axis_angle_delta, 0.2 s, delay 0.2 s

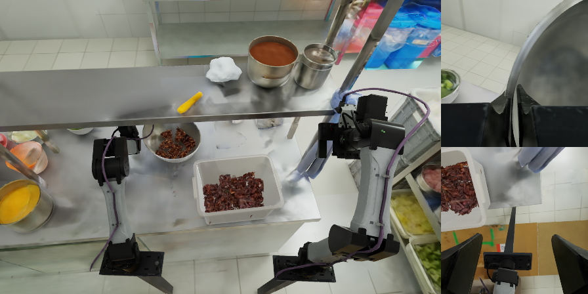R 277 -339 450, 51 1 -86, 0 -100 -2, 87. L 627 454 268, 87 46 17, 45 -88 13, 4. Camera -162 16 1117, 56 -1 -83, 2 -100 3

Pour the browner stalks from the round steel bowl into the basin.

right position: 0.0 0.0 0.0
left position: -2.0 4.7 -2.5; rotation: -0.91 0.41 -0.04 16.1; gripper: 0.0
